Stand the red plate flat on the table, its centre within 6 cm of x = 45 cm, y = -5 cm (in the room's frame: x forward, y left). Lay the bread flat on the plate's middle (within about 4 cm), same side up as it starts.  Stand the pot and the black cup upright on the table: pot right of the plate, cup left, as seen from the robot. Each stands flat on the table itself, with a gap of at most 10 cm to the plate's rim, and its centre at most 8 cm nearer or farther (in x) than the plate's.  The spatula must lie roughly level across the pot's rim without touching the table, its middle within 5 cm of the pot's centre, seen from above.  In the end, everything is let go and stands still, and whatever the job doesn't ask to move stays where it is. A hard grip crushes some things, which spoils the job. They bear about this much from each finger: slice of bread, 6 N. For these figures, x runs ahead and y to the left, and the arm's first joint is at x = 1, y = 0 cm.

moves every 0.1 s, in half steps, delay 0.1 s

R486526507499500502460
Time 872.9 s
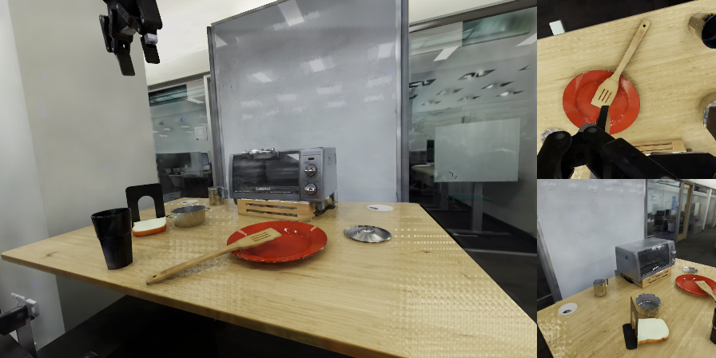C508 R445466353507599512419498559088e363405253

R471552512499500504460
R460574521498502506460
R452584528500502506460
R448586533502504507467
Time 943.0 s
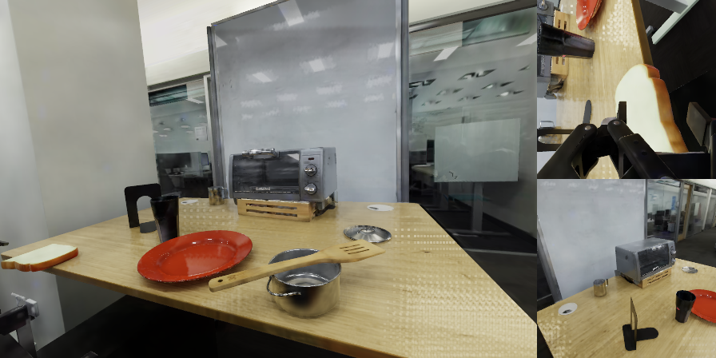C508 R337556374587541528472588461059e335425328

R495502524510488485500
R495502524508486484500
R495504524508486484500
R495504524508488486500
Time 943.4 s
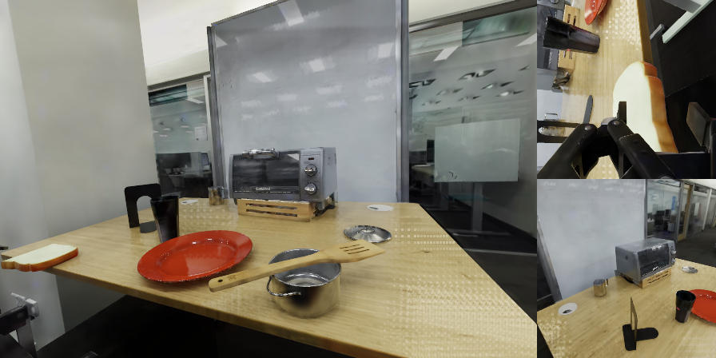C508 R337558374588535532480589460059e332430329

R496498522508490490500
R495492524509492493500
R495486524509492495500
R495484524508494497500
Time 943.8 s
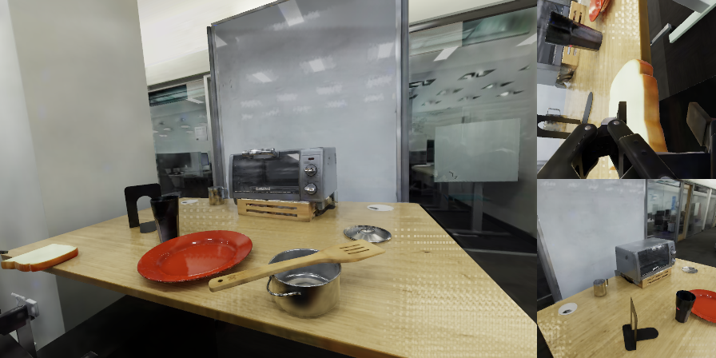C508 R337560374589533533482590459059e330432330

R496482522508494497500
R496484522508494497500
R497486518507496498500
R498492510504496500500
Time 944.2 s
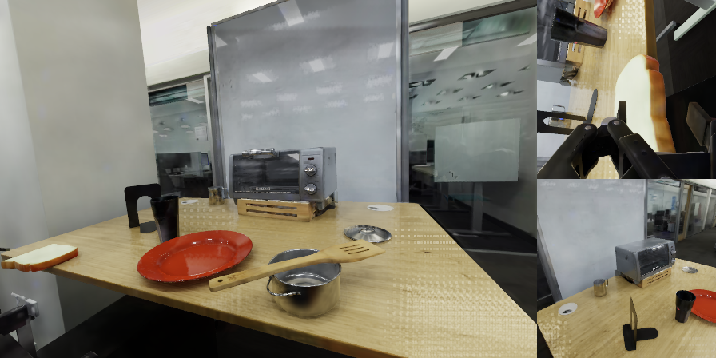C508 R337558377588531535484590461059e330432330

R500496504
hold
hold
hold
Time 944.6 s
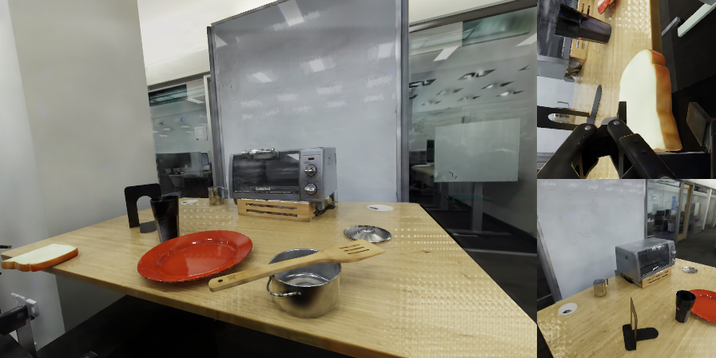C508 R336558377588530537485591461059e330432330

hold
hold
R503498497
R503498497
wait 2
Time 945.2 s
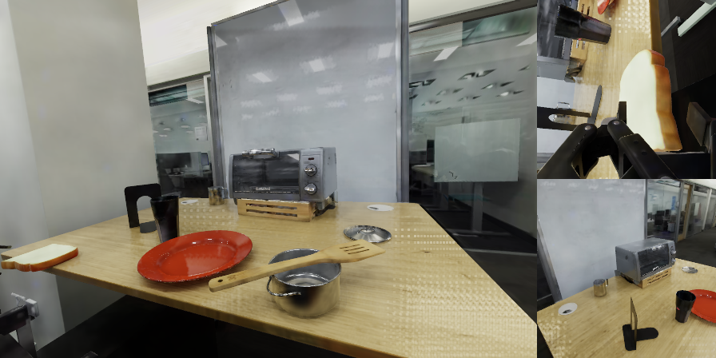C508 R336558377588530537485591462059e330432330

hold
hold
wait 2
R506512507
R514528514
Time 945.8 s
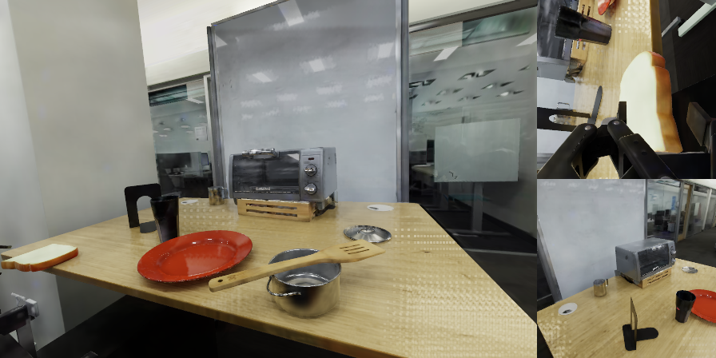C508 R337558377588530537485591462059e330432330

R525532523
R531538530
R537536532
R539534533
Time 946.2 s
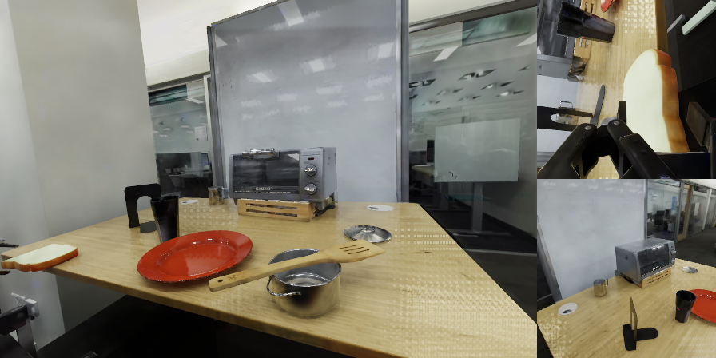C508 R340559380588529538486592463059e331432331

R537530532
R535528531
R524526520
R513524511
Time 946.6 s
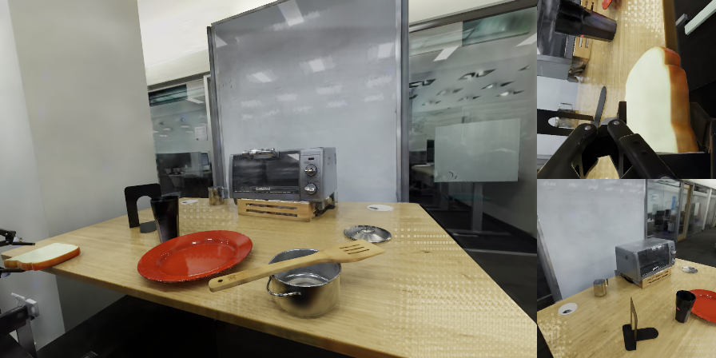C508 R345560385588528538486592463059e332432332

R504504506
R501486503
R501468503
R501452503
